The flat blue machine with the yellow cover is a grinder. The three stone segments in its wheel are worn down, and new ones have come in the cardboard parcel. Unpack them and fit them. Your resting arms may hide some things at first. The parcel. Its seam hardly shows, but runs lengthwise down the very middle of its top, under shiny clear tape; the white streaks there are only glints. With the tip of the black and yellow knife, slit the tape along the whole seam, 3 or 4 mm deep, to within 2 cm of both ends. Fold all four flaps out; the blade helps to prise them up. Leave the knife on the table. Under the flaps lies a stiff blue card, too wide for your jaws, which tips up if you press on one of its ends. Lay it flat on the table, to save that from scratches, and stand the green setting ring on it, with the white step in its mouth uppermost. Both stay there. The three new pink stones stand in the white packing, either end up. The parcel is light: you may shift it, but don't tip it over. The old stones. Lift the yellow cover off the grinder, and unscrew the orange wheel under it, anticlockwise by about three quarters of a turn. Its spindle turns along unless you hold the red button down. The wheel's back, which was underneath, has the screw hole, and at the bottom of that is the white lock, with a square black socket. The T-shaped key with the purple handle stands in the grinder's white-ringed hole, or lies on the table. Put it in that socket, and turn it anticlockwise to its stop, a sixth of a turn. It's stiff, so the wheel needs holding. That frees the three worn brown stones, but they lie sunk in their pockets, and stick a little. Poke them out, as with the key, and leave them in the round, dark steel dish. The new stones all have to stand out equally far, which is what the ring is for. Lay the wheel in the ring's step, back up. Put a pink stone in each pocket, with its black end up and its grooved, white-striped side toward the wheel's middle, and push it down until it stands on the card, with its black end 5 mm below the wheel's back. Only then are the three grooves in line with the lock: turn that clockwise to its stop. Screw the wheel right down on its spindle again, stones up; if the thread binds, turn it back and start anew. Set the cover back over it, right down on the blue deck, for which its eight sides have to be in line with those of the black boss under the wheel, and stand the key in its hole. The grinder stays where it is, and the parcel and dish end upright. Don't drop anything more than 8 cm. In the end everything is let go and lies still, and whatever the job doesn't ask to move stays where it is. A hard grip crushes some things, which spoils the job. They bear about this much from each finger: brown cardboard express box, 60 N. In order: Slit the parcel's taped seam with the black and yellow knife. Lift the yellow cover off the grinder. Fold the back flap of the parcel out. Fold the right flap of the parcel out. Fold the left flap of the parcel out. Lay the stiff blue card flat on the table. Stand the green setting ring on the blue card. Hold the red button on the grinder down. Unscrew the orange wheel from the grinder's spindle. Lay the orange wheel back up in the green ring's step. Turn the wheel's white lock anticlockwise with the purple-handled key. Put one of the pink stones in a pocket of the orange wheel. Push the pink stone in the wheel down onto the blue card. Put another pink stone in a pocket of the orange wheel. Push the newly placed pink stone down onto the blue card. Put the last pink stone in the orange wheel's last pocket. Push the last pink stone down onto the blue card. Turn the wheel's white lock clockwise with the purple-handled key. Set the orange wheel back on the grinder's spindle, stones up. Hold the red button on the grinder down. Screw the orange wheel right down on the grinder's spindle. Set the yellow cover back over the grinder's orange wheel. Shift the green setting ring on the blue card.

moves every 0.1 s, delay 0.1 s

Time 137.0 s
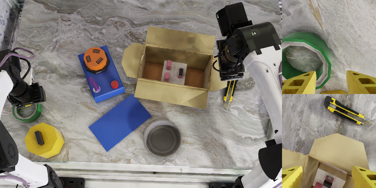C570 R562682342513595528510527404060 L404723324498600503596501528035

L497498496496500498500
L497498495496500498500
L498499495496500497500
L499499493496500497500
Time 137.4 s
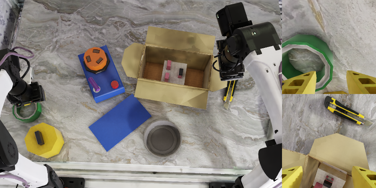C570 R562682342513595528510527404060 L403722325497600503596502528035

L502500492496500497500
L504500492496500497500
L504500494498500498500
L503500497
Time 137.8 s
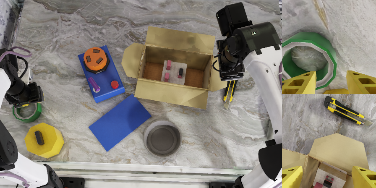C570 R562682342513595528510527404060 L402722323498600500596502528035

L502500499
hold
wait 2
L501508501501503500500
L501514501501505500500
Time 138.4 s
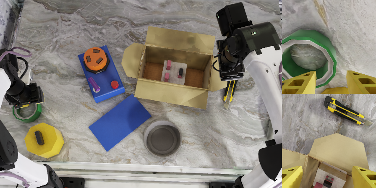C570 R562682342513595528510527404060 L402722323498600499596502528035

L500519502501507500500
L500518503502506500500
L500517504502504500500
L500515503502502500500
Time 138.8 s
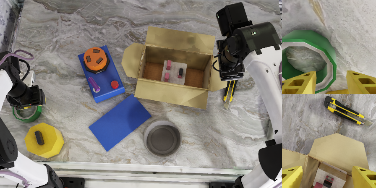C570 R562682342513595528510527404060 L402725322499600498597502523035

L500515502
L500516501501501500500
L500516500500501500500
L500515501
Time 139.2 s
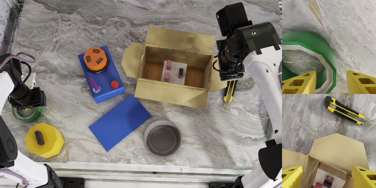C570 R562682342513595528510527404060 L403728321499600498598501521035

L500512501
L500509502
L500508503
L500507503
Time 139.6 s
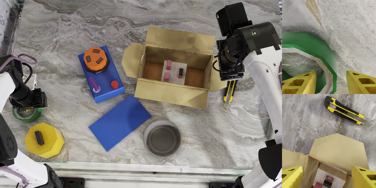C570 R562682342513595528510527404060 L403730321499600497598501521035

L500507502
L500507502
L500506501
L500504502
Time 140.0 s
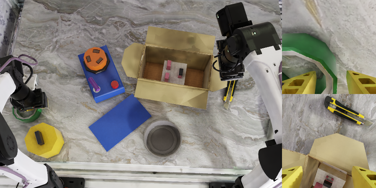C570 R562682342513595528510527404060 L403731321499600498598501521035

L500501501
hold
hold
hold
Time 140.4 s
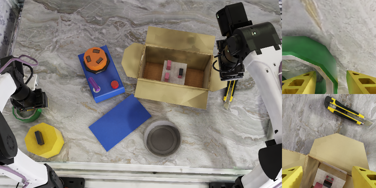C570 R562682342513595528510527404060 L403732322499600499598501521035

L501500500500501500464
L501500500500500500464
L500500500500500500485
L500500499500500500487
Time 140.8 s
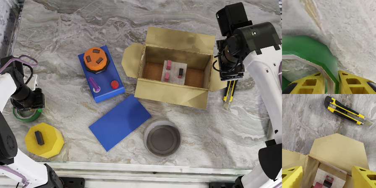C570 R562682342513595528510527404060 L403732322499600499598501521013

L500500499500500500487
L500500499500500500487
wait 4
R498500500500496497500 L503486495497500499490
R496500500501492494500 L505472490495500498490
R494500501501488492500 L507458485493500497490
R495500501501489493500 L505457488495500498490
R493500500502486491493 L515457498500502501490
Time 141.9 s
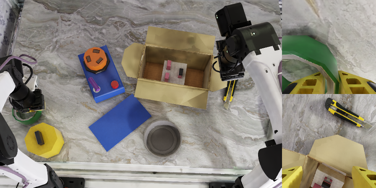C570 R562682342515595529514527405060 L404728319501600493598500521013

R492500500502484490493 L527461503502503502490
R492499500502483490495 L531465506502503503490
R491497502503483490495 L535467507503502503490
R492498502504483489500 L536469506503500504490
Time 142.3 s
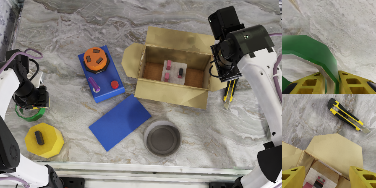C570 R561683341518594530529524407052 L411721320500600494599501514013

R492498502504483489500 L538470504502500504490
R492497502504482488500 L540473502502500504490
R492496503504482488500 L539475501501499505490
R492496503504483488500 L537478498501498505490
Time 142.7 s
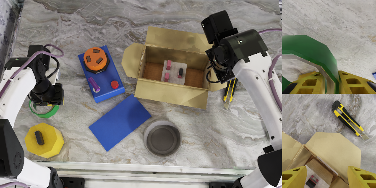C570 R559683341522591534544522413049 L425717321499600494600501508013

R492497503504482489492 L537481494501498506490
R492497503504482489492 L535484490501498506490
R492497503504483489500 L534486487501497506490
R490495504504483489500 L532487483503497505490
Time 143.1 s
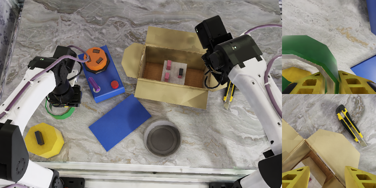C570 R558683340525589538559517421041 L440716319497600493600503503013

R490495504504482488500 L531488480505496505490
R491496503504483488500 L530489477506496505490
R491496503504483488493 L532492482508495503490
R491495503505483489493 L534495487509493501490
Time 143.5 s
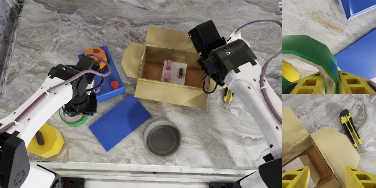C570 R556683339527586542572511431040 L452716311495600494600505500013

R491495504505483489500 L536497492510492500490
R493495504504487492500 L526495499510492499490
R492495505504487491495 L526499501509490499490
R491495504504485490495 L528504500507489499490
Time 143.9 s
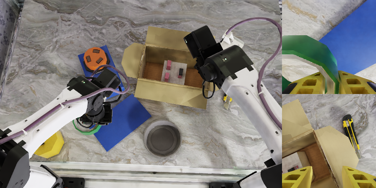C570 R554683339528584547581505442034 L463718306496600498600504502013

R490496503505484490500 L533507497505489499490
R489495503505483490500 L537514499503488498490
R489494504505483489500 L537520502502486497490
R489494505505483489500 L538520505501486496490
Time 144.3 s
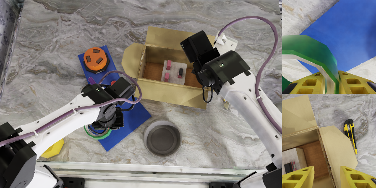C570 R553683338529581551589498454030 L473722303497600500600503508013

R488495504505481488492 L529511506502489496490
R487495503505479487492 L520502507503492496490
R486493503506477486492 L513494509504494497490
R485492504506476485500 L510492508503496498490
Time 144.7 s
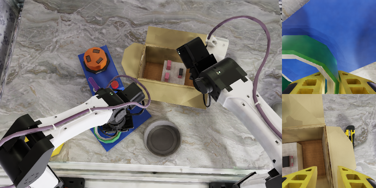C570 R551684338528578556595488470022 L479727302498600499599502516013

R485492504506476485494 L508493506503497498490
R485492505506476484500 L508492506502498498490
R484492505506476484494 L507493505502498499490
R484492504507475485500 L506494504
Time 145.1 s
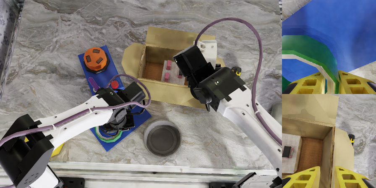C570 R548683337525574562596474492015 L480727303500600500598500519013

R484492504507475485495 L502498501
R484492504507475485500 L498501499
R483490505507476485500 L496502499
R482491504506476485500 L496501499
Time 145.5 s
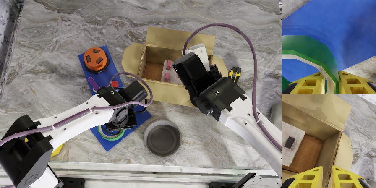C570 R546684336520570568591460514009 L482725304501600502598498520013

R482492503506476485500 L496501499
R482492503506475485500 L497501499
R482492502506475486491 L497500499
R481492503506475486491 L497500499
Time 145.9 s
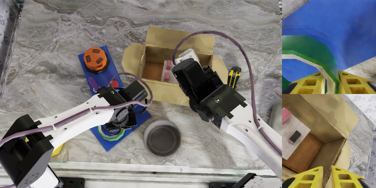C570 R544684335516567572578447533004 L482726304501600501598499520013

R479492502505474487500 L498500500
R478493501504473487500
R476494500504473488500
R475495499504472488500
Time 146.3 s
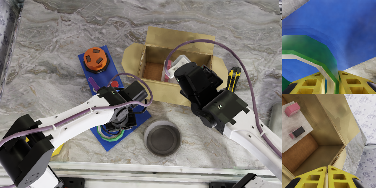C570 R543683335511565575559435547000 L481726304500600501598500520013

R474496499503472488500
R474496499503472488500
R475496498503472489500
R475497497502471489500
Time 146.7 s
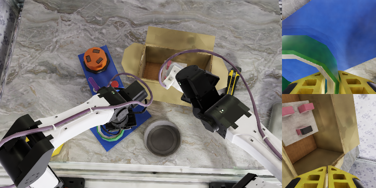C570 R540683334504565576537428559000 L481726304500600501598500520013

R478496498502478493500
R480494500502484498500
R482494501503490501500
R483494502503493503500
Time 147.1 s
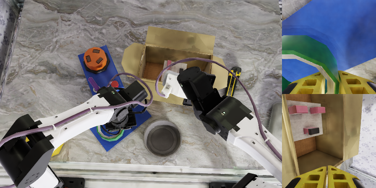C570 R538684333498566575518426565000 L481726304500600501598500520013

R484494502503494504500
R484494502503494505500
R486495502503495505500
R491496502502497504500
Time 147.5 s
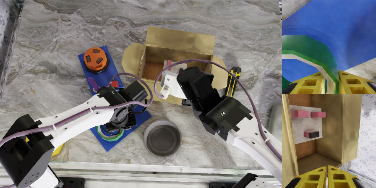C570 R536683333494565576516426565000 L481726304500600501598500520013

R495498501
R498498500
hold
hold
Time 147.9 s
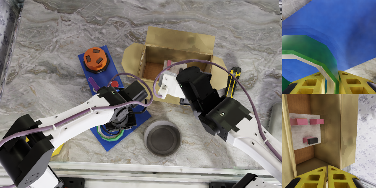C570 R534682334491564577517425564000 L481726304500600501598500520013

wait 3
L502505502501500499490
L504511503502500498490
L502513502501500499490
L500514500
L498514498
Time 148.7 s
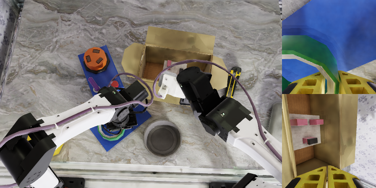C570 R534682334491563577517425564000 L482727305500600501598499520013

L497515497
L499512499
L500510499
L500508500500500500514
